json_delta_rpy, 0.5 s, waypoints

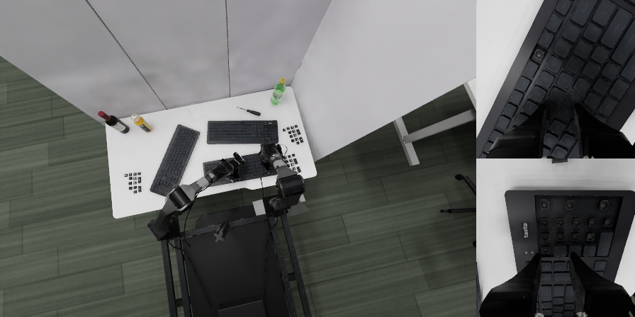R 257 -291 43, -1 0 -100, -100 0 1, 30. L 241 -104 26, 8 -13 -99, -86 -50 0, 31. Camera 49 -102 1230, 20 -4 -98, -19 -98 0

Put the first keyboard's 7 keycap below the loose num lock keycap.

{"right": {"position": {"x": -5.1, "y": -1.0, "z": -4.4}, "rotation": {"roll": 0.0, "pitch": 1.2, "yaw": -0.2}}, "left": {"position": {"x": -2.8, "y": 0.2, "z": -12.7}, "rotation": {"roll": 0.2, "pitch": 0.2, "yaw": -0.4}, "grip": 0.32}}
